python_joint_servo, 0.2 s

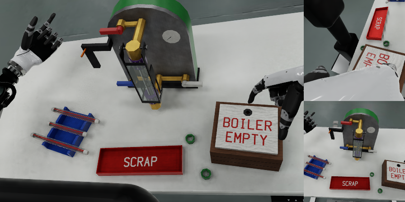R joints 53 -67 31 85 -88 49 27, 322 -281 161, -51 60 -61, 86 38 -34, 95, tips -42 93 191, -33 205 196, -49 122 151, -69 128 142, -89 134 133. L joints -52 22 -38 -23 -31 -39 12, 609 287 235, 55 -45 70, 82 11 -57, 103, tips 35 64 194, 36 194 203, 44 111 154, 66 116 149, 87 119 142. Camera 6 -209 714, 53 25 -81, 13 -97 -22
right.servo_j([0.924, -1.164, 0.539, 1.482, -1.537, 0.849, 0.480])
right.gripper.move(0.095)
right.move_thumb(-0.042, 0.093, 0.191)
right.move_index(-0.033, 0.205, 0.196)
right.move_middle(-0.049, 0.122, 0.151)
right.move_ring(-0.069, 0.128, 0.142)
right.move_little(-0.089, 0.134, 0.133)
left.servo_j([-0.902, 0.390, -0.658, -0.394, -0.542, -0.675, 0.207])
left.gripper.move(0.103)
left.move_thumb(0.035, 0.064, 0.194)
left.move_index(0.036, 0.194, 0.203)
left.move_middle(0.044, 0.111, 0.154)
left.move_ring(0.066, 0.116, 0.149)
left.move_little(0.087, 0.119, 0.142)

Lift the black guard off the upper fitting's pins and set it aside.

right.servo_j([0.919, -1.161, 0.544, 1.490, -1.512, 0.841, 0.454])
right.gripper.move(0.083)
right.move_thumb(-0.042, 0.096, 0.192)
right.move_index(-0.035, 0.202, 0.198)
left.servo_j([-0.878, 0.416, -0.650, -0.468, -0.522, -0.650, 0.161])
left.gripper.move(0.088)
left.move_thumb(0.035, 0.067, 0.195)
left.move_index(0.037, 0.190, 0.205)
